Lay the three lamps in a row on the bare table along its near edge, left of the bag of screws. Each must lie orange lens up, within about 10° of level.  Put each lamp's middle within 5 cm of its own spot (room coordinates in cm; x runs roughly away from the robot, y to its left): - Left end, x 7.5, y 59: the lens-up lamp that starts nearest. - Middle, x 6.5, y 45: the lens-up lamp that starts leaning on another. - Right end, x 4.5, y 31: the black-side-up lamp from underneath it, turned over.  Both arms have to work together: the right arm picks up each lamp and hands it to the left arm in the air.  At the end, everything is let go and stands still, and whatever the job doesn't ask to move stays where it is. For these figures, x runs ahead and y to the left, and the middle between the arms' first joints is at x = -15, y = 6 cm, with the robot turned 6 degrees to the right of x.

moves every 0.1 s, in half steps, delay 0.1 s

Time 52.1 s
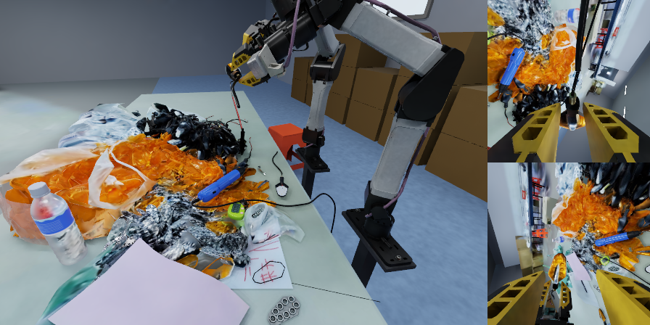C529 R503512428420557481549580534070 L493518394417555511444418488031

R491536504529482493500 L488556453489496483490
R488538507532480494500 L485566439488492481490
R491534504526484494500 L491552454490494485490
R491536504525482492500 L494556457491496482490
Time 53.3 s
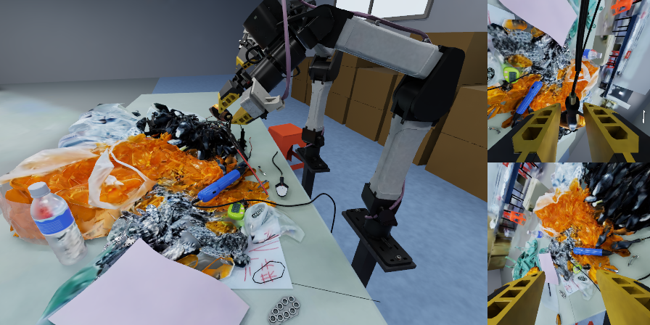C529 R498525431429569487543557570070 L488536366428569493432428483031

R489534504523478493500 L509564451498496477490
R486540508527476492500 L513576439497494475490
R489532504519480495500 L512562453498496479490
R489534504519478493500 L516564457498496479490
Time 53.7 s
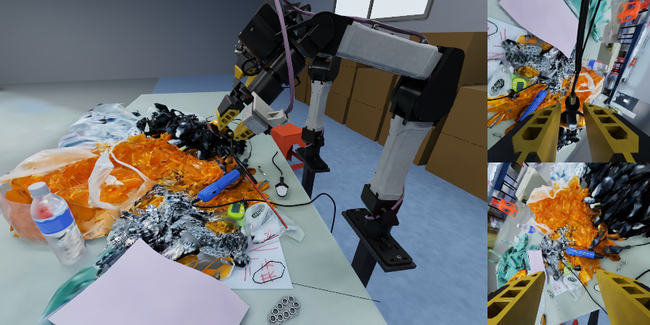C529 R497530433433573489538547579070 L489542356434574489429433480031

R490534506521478492500 L517564455500496478490
R487536510522474491500 L521574443501494476490
R491530504519480493500 L519558454501494480490
R491534505518478491495 L522560457503496480490
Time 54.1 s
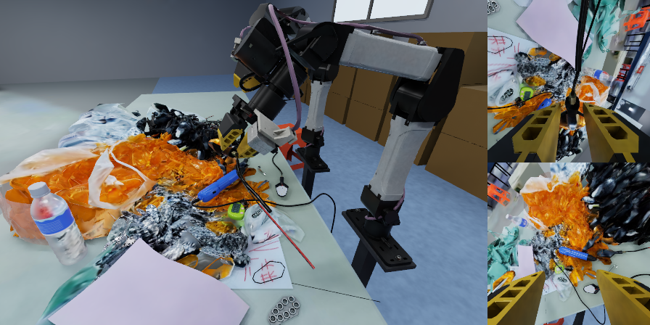C529 R495534434436576490532538587070 L491548347439578486426438476031

R492538507520476490500 L526566456504496477490
R492544512522474489500 L534576444505494474490
R492534507516478492500 L528564457504494477490
R493534505516476492500 L531564462507496478490
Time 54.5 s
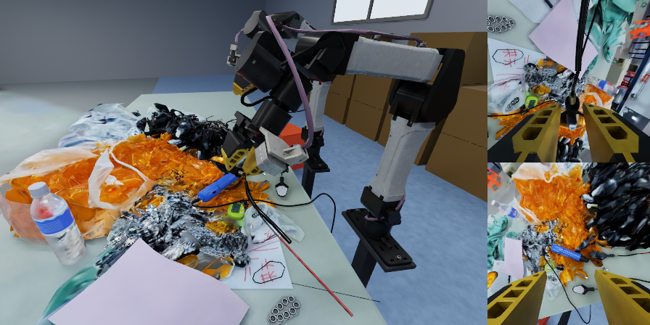C529 R494539436440580492525528593066 L494554337445582483423443471031

R492534507516474492500 L536568460508496477490
R492542512519472488500 L545578450510494475490
R493534509514478492500 L538564464508494477490
R494534507513476490500 L540560470509496479490
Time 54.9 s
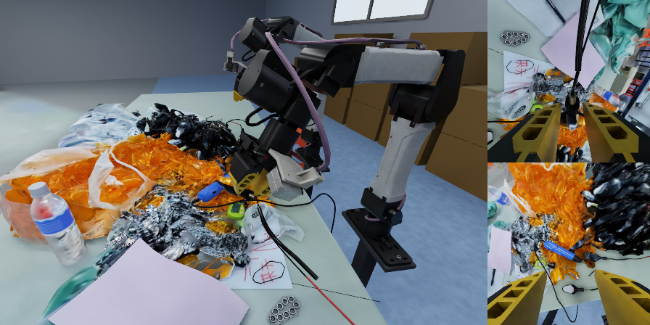C529 R493544438445583493516519597066 L499560329452586482422449465031

R497538508515474490500 L545564467511496479490
R494540513517472489500 L557576459514492475490
R497534508513478490500 L546562469511494479490
R497536508513476489500 L547560477514496480490
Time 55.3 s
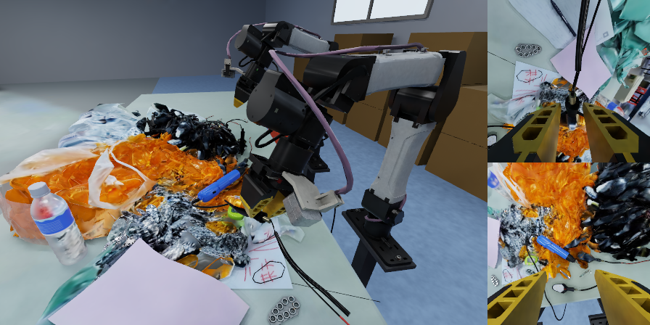C529 R493549440449586495507510599066 L505566320458589483422454458031

R497538510513472489500 L555564476515494479490
R498546516516470485500 L568574470519492478490
R500536511511476489500 L556562478516494481490
R501536508511474489500 L555560487519496482490
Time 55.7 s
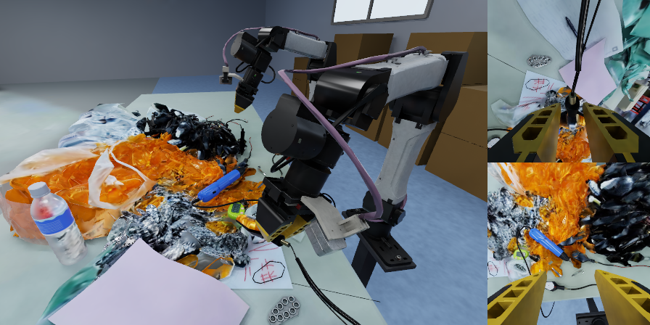C529 R492553443454589496496503600066 L512572313463592484422460451031

R502538510510472487500 L560564490521494481490
R502544516512468487500 L571574485524492480490
R502534512508476488500 L561562491519494482490
R504536509508474488500 L561560498521494483490
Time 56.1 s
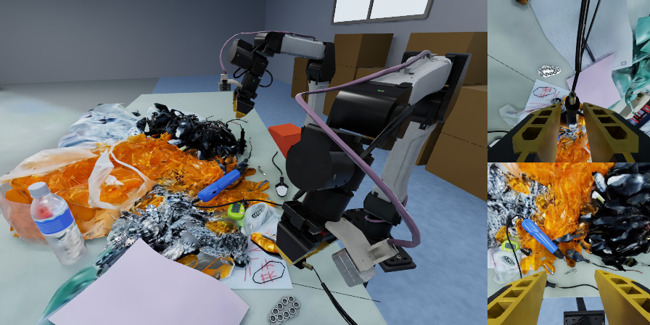C529 R492558445459591496484497599066 L520578307468594487424466444031

R504538509508470486500 L566560500524492484490
R506546515509468484500 L578568498528490485490
R504538511506474487500 L565556503525492486490
R506538510506472487495 L564558511525494488490
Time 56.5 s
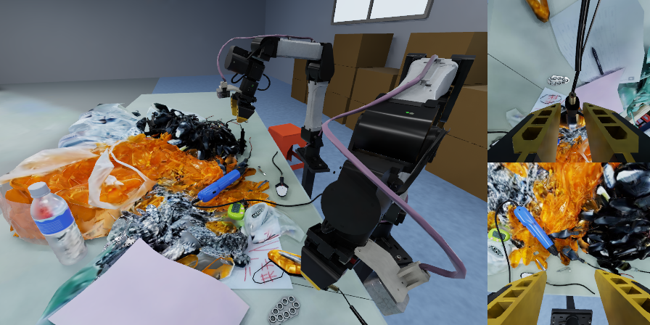C529 R492563448464593497473493596066 L529583302472595490428472436031

R509538512504470488495 L569558516528492489490
R510544515505468485500 L581566516532488490490
R511536511504474488500 L564550516526492490490
R512534508503472486500 L563550525528492494490
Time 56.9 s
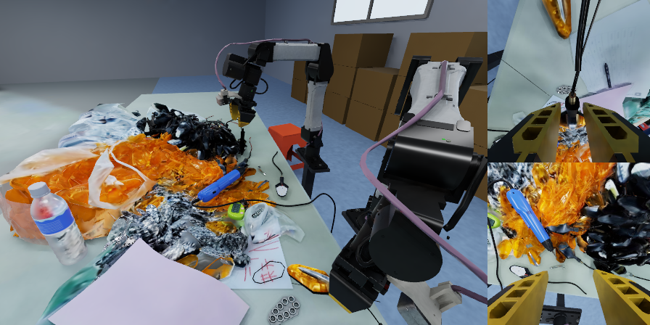C529 R493568450469595497461490592061 L539589299474597496433479429031

R513538510501468487500 L568554532532490494490
R515546516502466484500 L582562535536486494490
R514538509501474485500 L564546531530490495490
R514536508499472486500 L559548542532490498490
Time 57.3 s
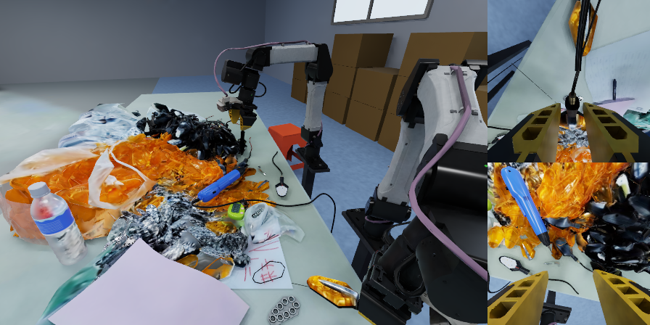C529 R494573453475597496449490585061 L549595298475597501440485422031

R516538509499468486500 L561552547535488502490
R520544514500464483500 L571558552538484505490
R526554518499458481500 L564564548536486503490
R526562518497450480500 L545568549532490505490
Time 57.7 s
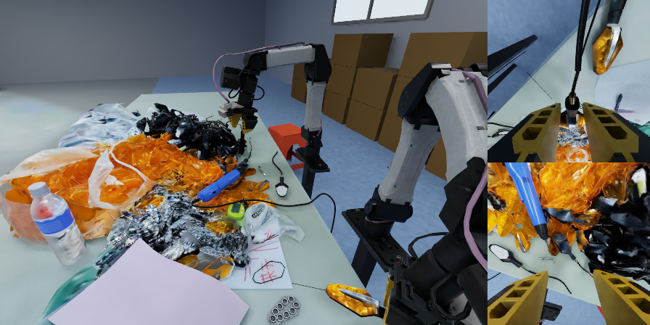C529 R495577456480598495437491577061 L560601298473596507448491415031

R529568519495446481500 L523576547526496505490
R525572516493442481500 L510578541521500505490
R520570507492442486500 L501568536516502502490
R514564503492448490500 L499554530513502501490
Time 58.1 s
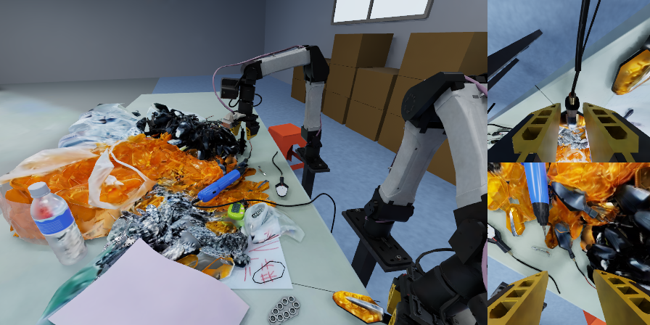C529 R497587460490599493421497561061 L564611301471595512452497413031

R511554500493454492500 L499540530513500501490
R509536496492468495500 L500530532513500501490
R509530496492474497500 L500526539515500501490
R513530495492478495500 L501524542517500500490
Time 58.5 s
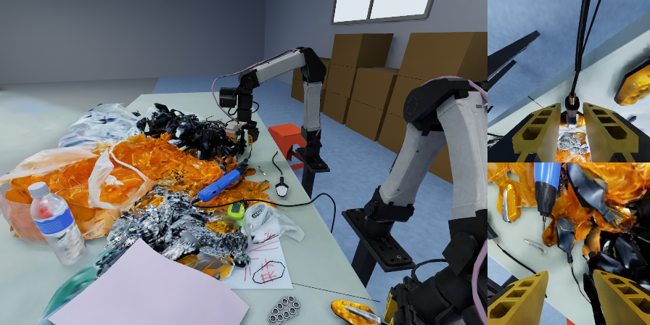C529 R497595462494599491410498544061 L564616300470595510451494413031

R516530496493480492500 L502522544520500501490
R516530498493482492500 L502522544520500501490
R518528497493484492500 L502522544522502500490
R520528497493486492500 L503520546521502498490
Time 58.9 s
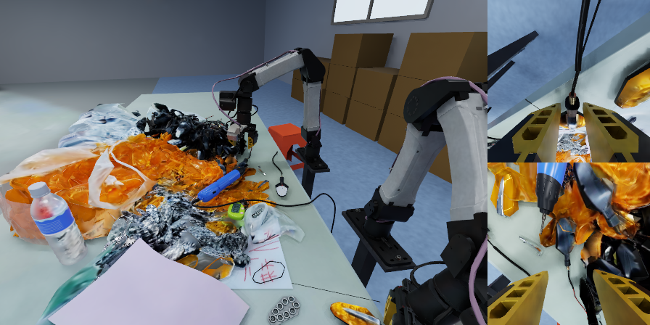C529 R497598462493599491407497535061 L564617299470595510451493413031

R520526497493486492500 L503516546521500498490
R518524495492488490500 L502514544519500499490
R518518495492492490500 L503512546519500499490
R518514495492496490500 L503512546519500499490
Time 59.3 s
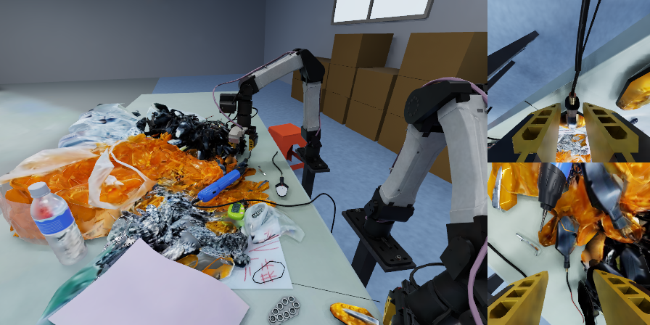C529 R497600462494599490405497530061 L564618299470595510451494413031

R519510495492498490500 L503512546521500498490
R521508494492498490500 L503512546521500498490
R521508494492500490500 L503512546519500499490
R521508494492500490500 L503512546519500499490
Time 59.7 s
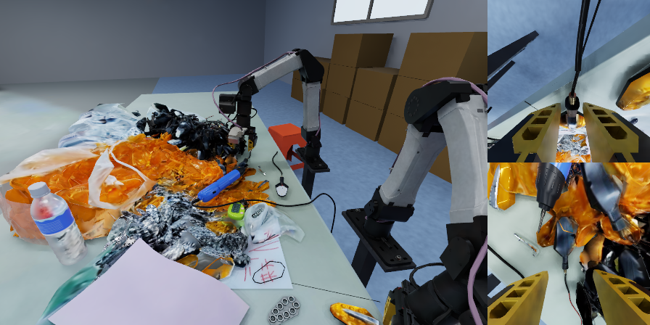C529 R496601462493599490404496529061 L564618299470595510451494413031

R522508496492500490500 L503512546519500499490
R524508495494500490500 L503512546521500498490
R524508495494500490500 L503512546521500498490
R524508495494500490500 L503510542519500499490
R524510495494500490500 L502508538517500500490
R524508495494500490500 L502508538517500500490
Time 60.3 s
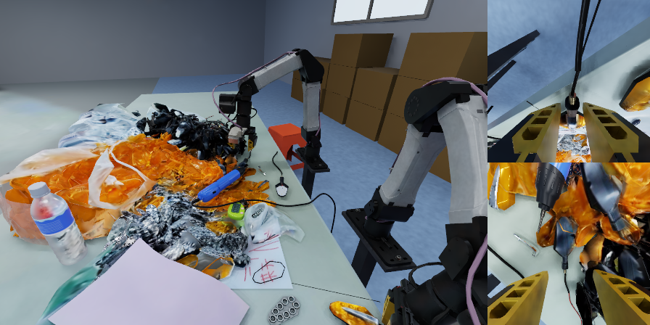C529 R496601462493599490404496529061 L564618300470595511451495413031

R521506494494500490500 L502508538517500500490
R518504495495500491500 L504508537516500498490
R518504495495500491500 L504508537516500498490
R518506495495500491500 L502508532514500499490
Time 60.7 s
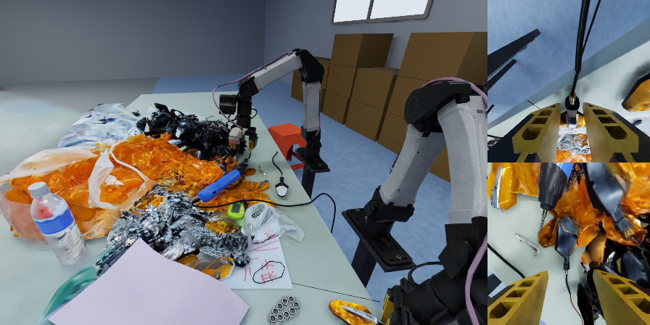C529 R497601462494599489404497529061 L564618302470595513451496413031

R518504495495500491500 L501506525513500499490
R518504495495500491500 L500506523511500500490
R518504497495500491500 L500506523511500500490
R518504497495500491500 L500506523511500500490
R518506497495500491500 L502506523510500498490
R518504497495500491500 L502506523510500498490
R518504495495500491500 L502504521510500498490
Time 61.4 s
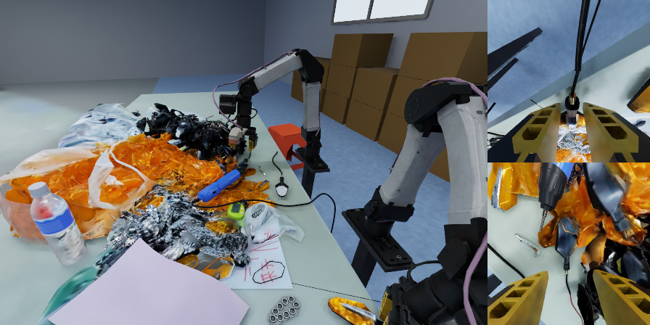C529 R497601462494599489404497529061 L564619303470594514451497413030

R518506497495500491500 L502504516508500499490
R518506497495500491500 L501504514508500499490
R518504497495500491500 L501504514508500499490
R518506497495500491500 L501502514508500499490
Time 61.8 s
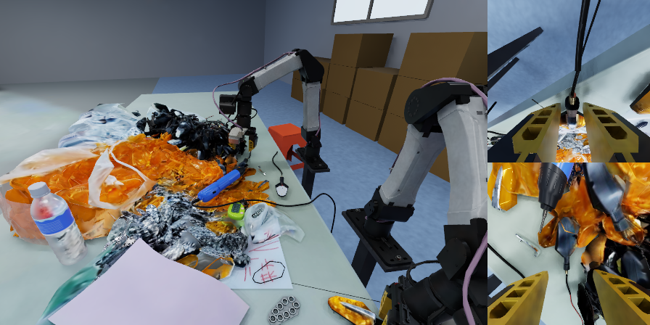C529 R497601462494599489404497529061 L564619303470594515451498413030

R518504495495498491500 L501502514506500500490
R518506497495498491500 L501502513506500500490
R518506497495500491500 L501502513506500500490
R518506497495500491500 L501502513
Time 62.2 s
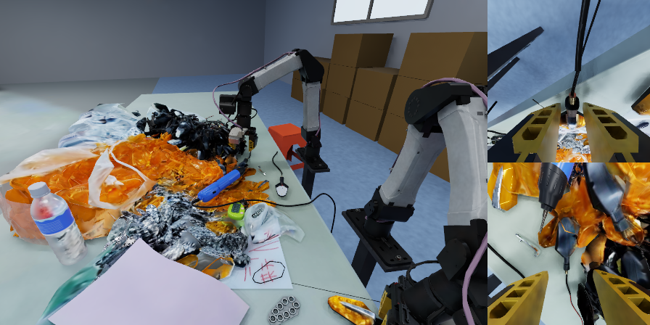C529 R497601462494599489404498529061 L564619304470594516451499413030

R518506495496500491500 L501502513506500500490
R518506495496500491500 L501502513506500500490
R518504497497500493500 L500502511
R518504497497500493500 L501502508
R518504495497500493500 L500500506
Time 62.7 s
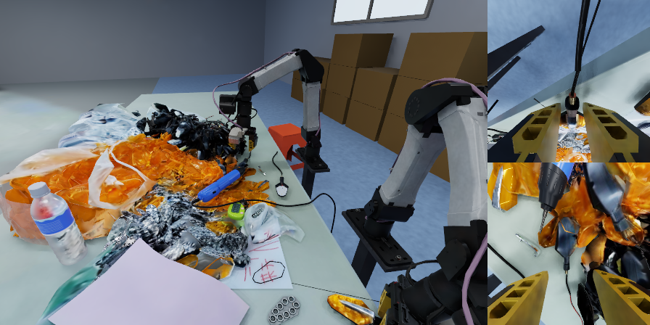C529 R497601462494599489404498529061 L564619304470594517451500413030

R518506497496500491500 L500500504
R518506497496500491500
R518504497497500493500
R518518497497502493500 L501500502500500500537
R519530499496504491500 L501500502500500500537
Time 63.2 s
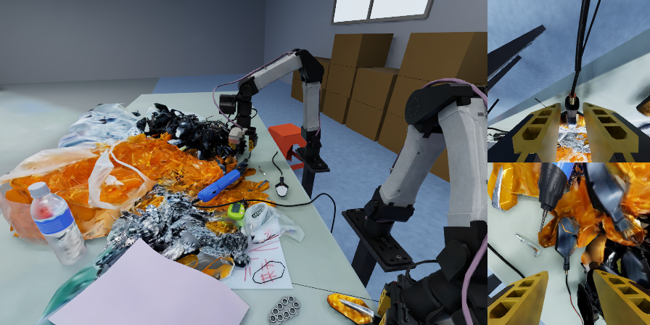C529 R497601462494599489404498529061 L564619305470594518451501413037

R517548500495508493500 L501500502500500500523
R511560500495510493500
R508564499496510495500 L503486501
R504562499495508498500 L502472499
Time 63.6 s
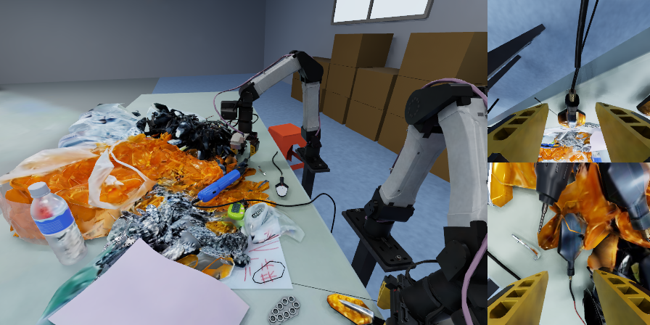C529 R499608462496599489405500530061 L564619305469593518451501413066

R501550497496506500500 L497446497499504498500
R499542498496504500500 L492418490496508500500
R499530498496504500500 L483400485491514499500
R503524497 L478400493494518500500
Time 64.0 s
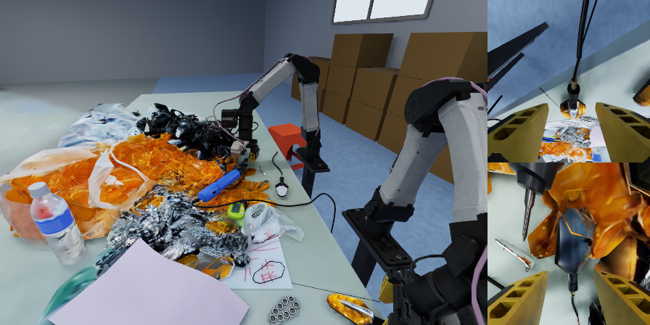C529 R499615463497599489405500532061 L564613305470593520451503413066

R503524497 L478414504497518499500
R504520499 L489440511499514498500
R502514499 L492448514499512498500
R504508499 L495452508497512499500
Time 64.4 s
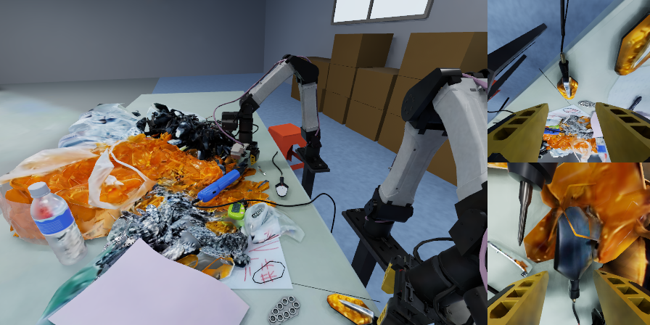C529 R499618462497599489405500532061 L560603304471593522444503417066

R504506499 L493450503493510498500
R504506499 L493452498491510499500
R504506499 L494458500493508498500
R504506499 L497464499493508498500
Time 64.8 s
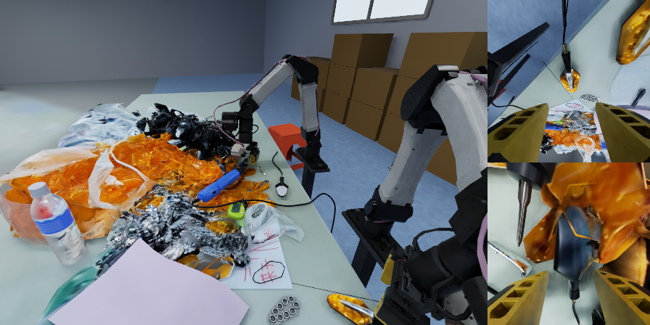C529 R499618462497599489405500532061 L559598306472593525441504419066

R504506499 L497466497491508499500
R504504499 L497466499491508499500
R504504499 L497464497491508499500
L497468497491506499500
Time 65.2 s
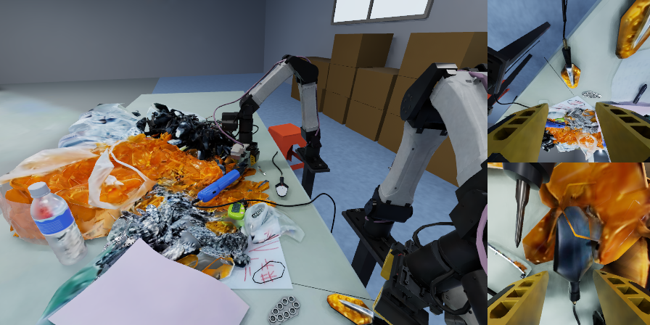C529 R499618462496599488406501533061 L558596306473593526439505421066

L498472494489504500500
L500478496489504500500
L500480494489504500500
L500480494489502500500
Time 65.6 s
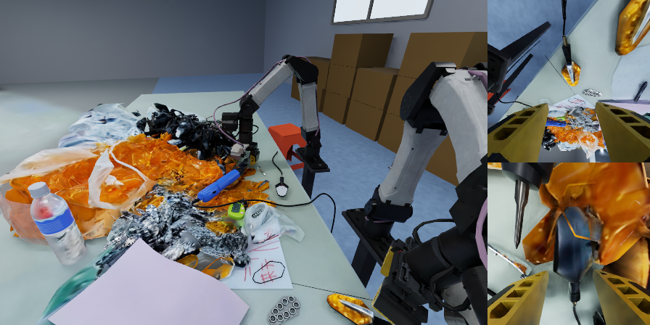C529 R499619462497599487406501533061 L558594307473593527438505422066

L502480493489502500500
L502480493489502500500
L502480493489502500500
L500482494489502500500
L500482494489502500500
L500484494491502499500
L502488493493502498500
L502488493493502498500
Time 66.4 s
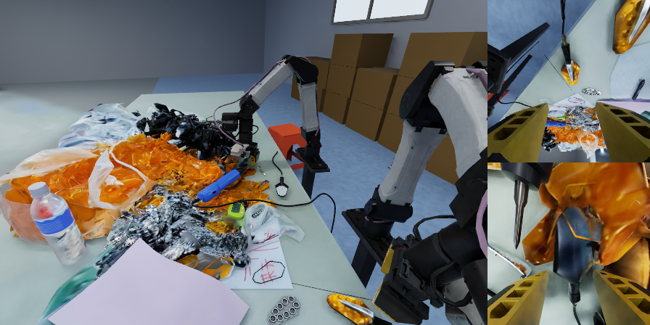C529 R499619462497599487406501533061 L558593307473593525438503422066

L501488491493502498500
L501490491493502498500
L501490491493502498500
L502490493493502498500
L502490493493502498500
L502490493493502498500
L502490493493502498500
L502490493493502498500
L500492494493502498500
L500494496
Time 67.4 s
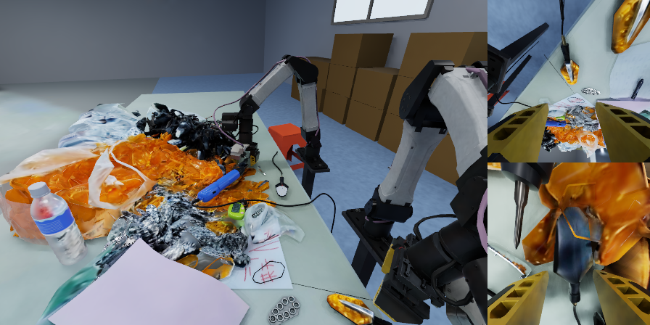C529 R499619462497599487406501533061 L558592306473593524438502422066

L501496497
L501500497
L501500497
hold
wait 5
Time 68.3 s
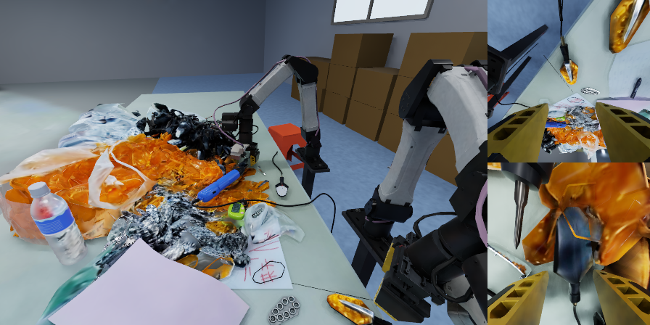C529 R499619462497599487406501533061 L558592306473593523437501422066

hold
R500500500500500500492
R500500500500500500492
R500500500500500500484
R500500500500500500484
R500500500500500500484
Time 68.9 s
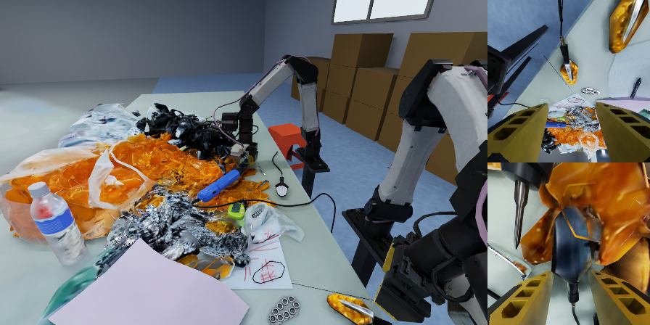C529 R499619462497599487406501533046 L558592306473594523437501422066

R500500500500500500484
R500500500500500500492
R500500500500500500492
R501484502500500500492 L480502486494502507500
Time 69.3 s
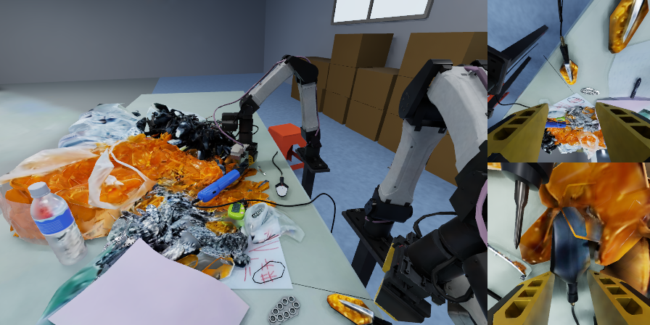C529 R499619462497599487406501533044 L558592306473594523437501422066

R501468504 L459504477487504511500
R504448505 L436504467481506518500
R504428505 L418502461477506524500
R495416504500500506490 L416502462480504527500
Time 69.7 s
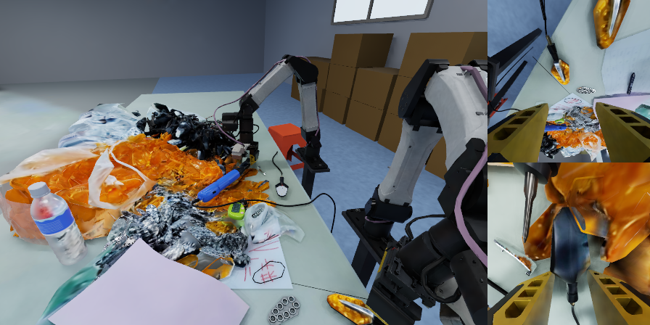C529 R502618463501599487406505534044 L552592303471594517433493426066

R489406498495502510490 L411498464479504529500
R488406492494506511490 L408496467481504533500
R491414488493506509490 L412498472484504532500
R484418470484514508490 L410494477487506533500
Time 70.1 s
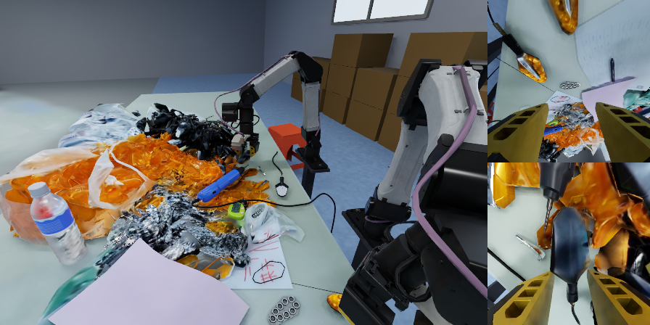C529 R501607463499599486406504535044 L540591299460591508431475432066

R476420454478520509490 L407494482487508533500
R471424447474522510490 L411496487490508530500
R468422439472522511490 L409494492491508531500
R467422431469524510490 L409492497491510533500
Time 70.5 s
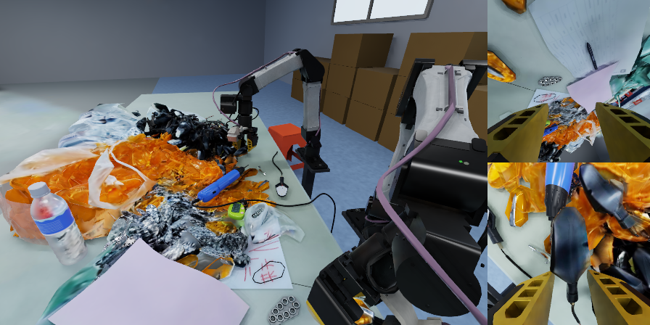C529 R499600458497597478410507544044 L526587297448585502432459440066

R468424433469522510490 L414494499493510533500
R469420431467522509490 L414492505493512533500
R471418430465524505490 L411488509494514534500
R472420434467522504490 L416488511495514532500
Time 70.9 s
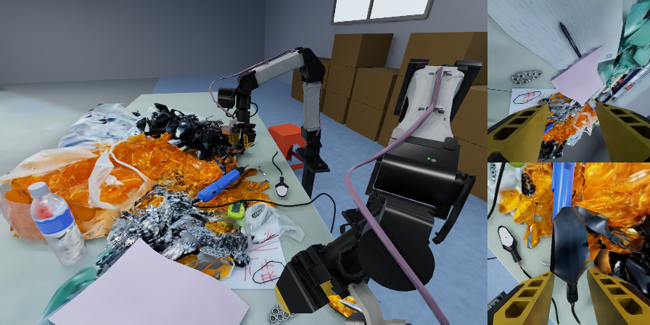C529 R495592450493594466416513553044 L514583297436577500434445448066

R475416430465520503490 L415484518496516534500
R479416429464520501490 L414482522496518534500
R481420430466518500490 L421486522497516531500
R483416429463516497490 L423482528498518533500
